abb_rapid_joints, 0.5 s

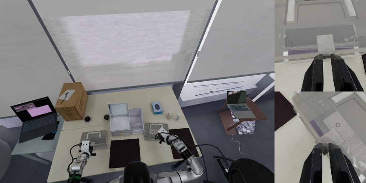R joints -29 -82 19 -16 66 43 29, 299 -174 129, 49 52 -70, 73 -68 1, 9. L joints 66 89 63 -15 -93 35 -4, 255 323 129, 71 -5 -70, -6 -100 1, 10. Camera -46 6 1071, 65 -4 -76, -7 -100 0
T_ROB_R: MoveAbsJ [-29.2,-81.5,18.7,-16.0,66.0,43.3,29.4], vmax, fine, tool0;
T_ROB_R: g_MoveTo 8.6;
T_ROB_L: MoveAbsJ [65.6,89.1,62.6,-14.7,-93.3,35.5,-3.8], vmax, fine, tool0;
T_ROB_L: g_MoveTo 10.4;

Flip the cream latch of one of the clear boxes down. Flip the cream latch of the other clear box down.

T_ROB_R: MoveAbsJ [20.6,-83.0,-34.4,-32.1,77.2,35.1,30.4], vmax, fine, tool0;
T_ROB_R: g_MoveTo 79.1;
T_ROB_L: MoveAbsJ [63.8,63.3,79.6,-30.9,-87.7,43.1,-12.0], vmax, fine, tool0;
T_ROB_L: g_MoveTo 78.9;
